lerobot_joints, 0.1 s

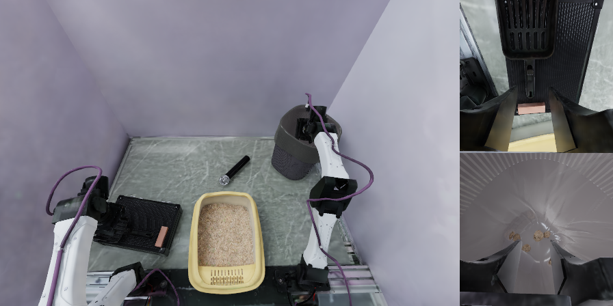R joints -8 132 135 -46 1 -1, 584 -396 204, 73 -11 -68, -15 -99 1, 43. L joints 16 61 63 -77 -19 -64, 173 380 186, 16 38 -91, 98 -17 10, 45. Camera -50 -2 858, 63 -4 -78, -3 -100 3
{"right_j1.pos": -8.3, "right_j2.pos": 131.6, "right_j3.pos": 134.7, "right_j4.pos": -46.1, "right_j5.pos": 0.8, "right_j6.pos": -0.6, "right_grip.pos": 49, "left_j1.pos": 15.6, "left_j2.pos": 61.0, "left_j3.pos": 63.5, "left_j4.pos": -76.9, "left_j5.pos": -19.0, "left_j6.pos": -63.5, "left_grip.pos": 52}

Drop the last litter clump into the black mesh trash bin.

{"right_j1.pos": -8.2, "right_j2.pos": 131.3, "right_j3.pos": 135.8, "right_j4.pos": -46.9, "right_j5.pos": 0.2, "right_j6.pos": -0.5, "right_grip.pos": 49, "left_j1.pos": 15.6, "left_j2.pos": 61.0, "left_j3.pos": 63.5, "left_j4.pos": -76.9, "left_j5.pos": -19.0, "left_j6.pos": -63.5, "left_grip.pos": 52}
